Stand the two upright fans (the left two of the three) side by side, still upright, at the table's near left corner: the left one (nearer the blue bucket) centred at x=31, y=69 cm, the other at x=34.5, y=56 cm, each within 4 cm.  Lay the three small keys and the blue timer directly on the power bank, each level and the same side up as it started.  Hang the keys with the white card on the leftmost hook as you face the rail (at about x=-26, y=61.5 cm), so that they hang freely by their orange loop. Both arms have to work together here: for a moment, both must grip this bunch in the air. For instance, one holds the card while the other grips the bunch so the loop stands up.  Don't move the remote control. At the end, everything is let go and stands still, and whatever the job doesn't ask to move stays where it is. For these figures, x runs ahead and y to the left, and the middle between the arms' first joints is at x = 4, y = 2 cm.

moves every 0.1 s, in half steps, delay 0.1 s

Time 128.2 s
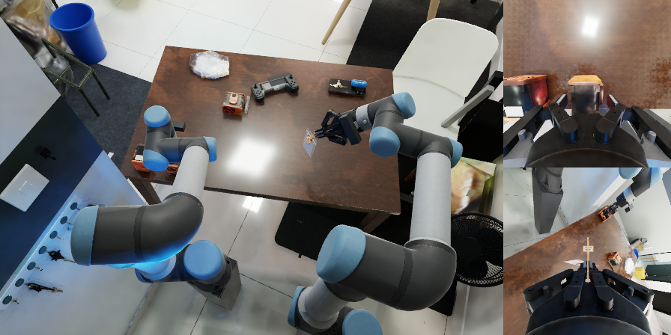C563 R557740402434573516452443566004 L428787401501600499599499484082

L503414500
L523392501501502494500
L543376501502506489500
L592384500499512476491
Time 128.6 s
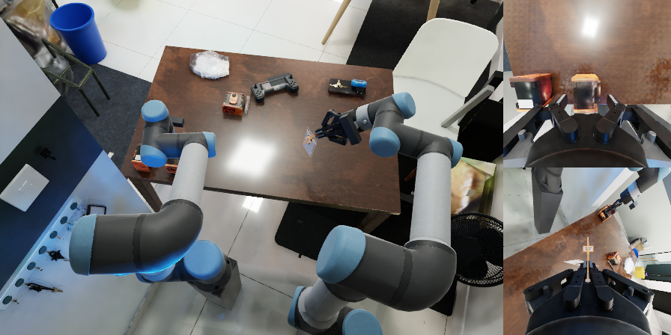C563 R557740402434573516452443566004 L429778401501600499599499483082

L635394498499516461491
L672404498496522451485
L694412497497524445485
L705416496496526441485
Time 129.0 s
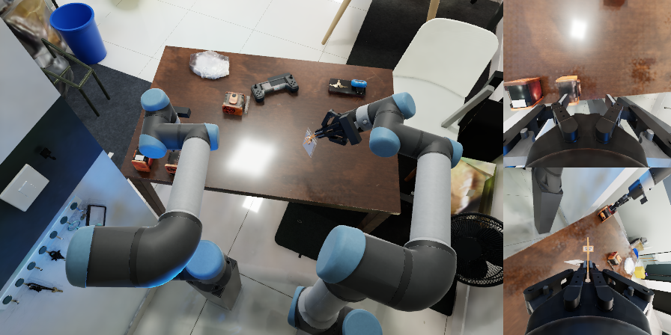C563 R557740402434573516452443567004 L443766401515599498596485478074

L711418497496526441488
L712418495495526439485
L714418497495526439487
L712418495495526439485
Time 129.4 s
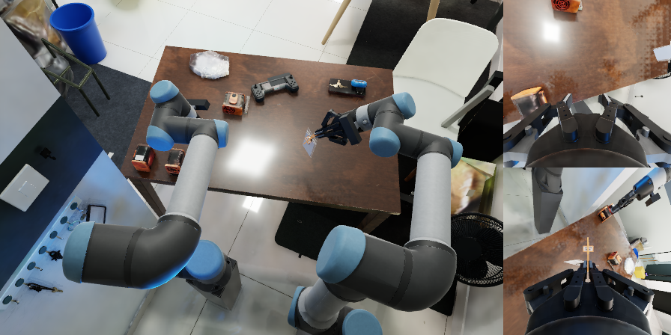C563 R557740402434573516452443567004 L468756401538592494587462468062

L712418495495526439487
L714420494495526439485
L714420494495526439488
L712420495495526439486
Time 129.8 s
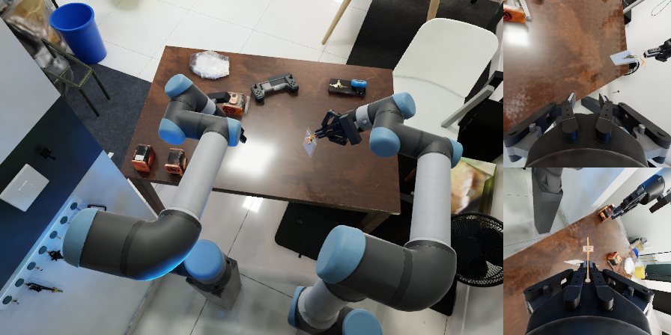C563 R557740402434573516452443566004 L493747401559580487571441461049

L712420495495526439488
L704426494495526442487
L695434491496526444488
L664460487496520458493
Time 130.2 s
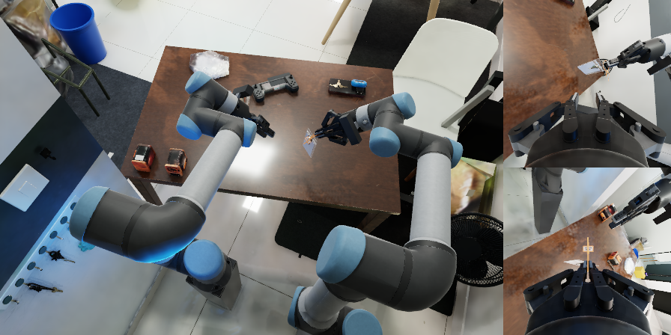C563 R557740402434573516452443566004 L519738401575562478549425456036

L637482484499514471494
L599498482498508484500
L570508484500504493500
L543510488
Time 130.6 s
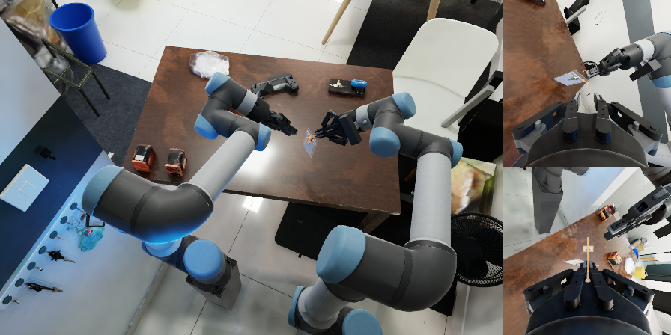C563 R557740402434573516452443567004 L536734399582551473535419454030

L524508492
L514506495
L505506496
L503504498
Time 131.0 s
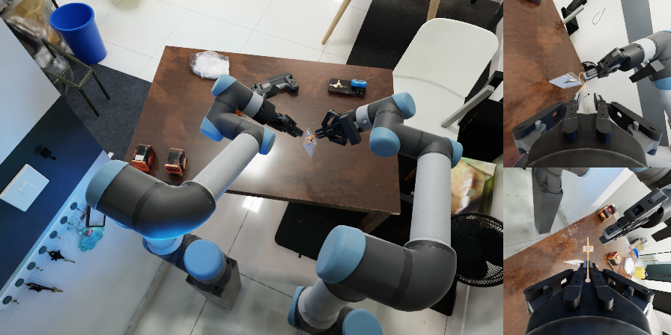C563 R557740402434573516452443567004 L540734398582550472534418453030

L500504497
L500504497
hold
hold
hold
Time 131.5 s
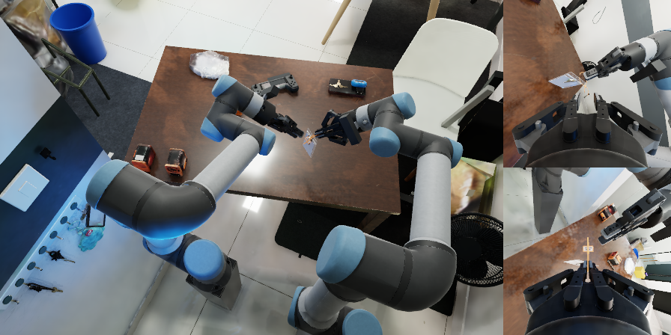C563 R557740402434573516452443567004 L540735398582550472534418453030

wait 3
L506504498500502497500
L512510496502504496500
L524518492504506495500
L536526488505506494500
L544528485504504495500
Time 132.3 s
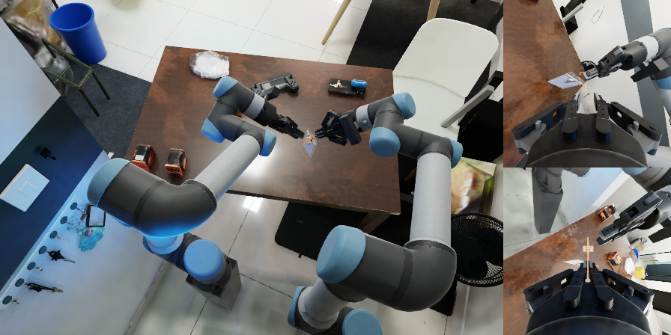C563 R557740402434573516452443567004 L541736397582549471533418453030

L547530483
L541524485
L533520488
L524514492499500498470
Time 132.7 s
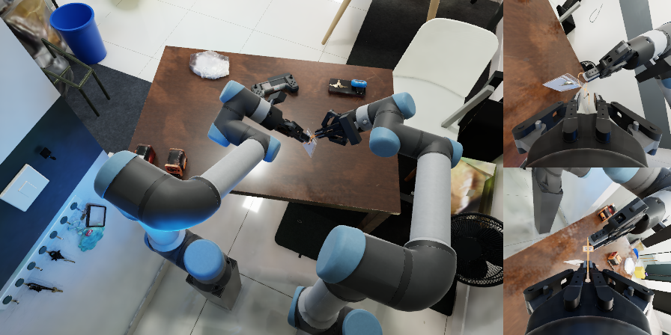C563 R557740402434573516452443567004 L547740396583548471530418451030

L514510495500500500470
L508506497500500500470
L504504499
L502502499500500500482
